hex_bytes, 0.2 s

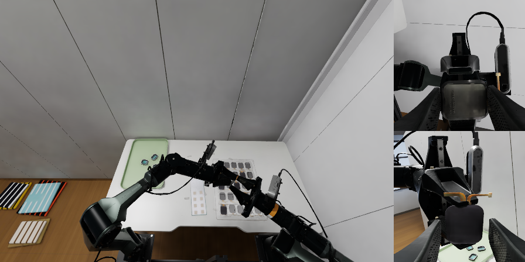R 149 565 237, -81 -18 56, 54 15 83, 45. L 135 560 249, 96 23 -15, 24 -97 2, 42. Camera 977, 1 76 65, 100 -1 0

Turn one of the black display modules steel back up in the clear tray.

81A80E74D7F48068038B681B7BB74B81E7ED839B12
